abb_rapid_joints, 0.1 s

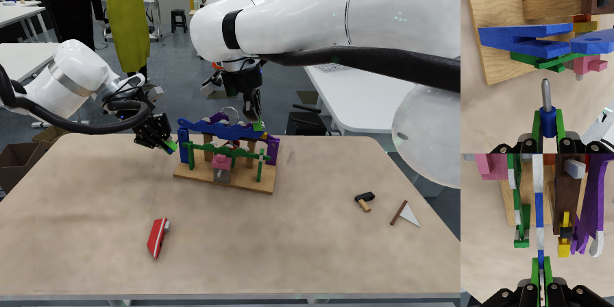R joints 60 26 -32 -79 1 90 -45, 535 -90 191, -6 -27 -96, 97 -25 0, 6. L joints 25 10 -37 -118 -43 116 27, 512 153 128, -17 -68 -71, -14 -70 70, 16. Camera -75 5 557, 79 -3 -61, -2 -100 2
T_ROB_R: MoveAbsJ [59.6,25.8,-32.1,-79.1,0.9,89.9,-44.6], vmax, fine, tool0;
T_ROB_R: g_MoveTo 6.4;
T_ROB_L: MoveAbsJ [24.8,10.0,-37.2,-118.4,-43.3,116.1,27.0], vmax, fine, tool0;
T_ROB_L: g_MoveTo 15.8;

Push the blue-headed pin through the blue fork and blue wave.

T_ROB_R: g_MoveTo 0.0;
T_ROB_L: MoveAbsJ [24.6,11.2,-37.3,-117.0,-42.9,116.2,27.2], vmax, fine, tool0;
T_ROB_L: g_MoveTo 0.0;
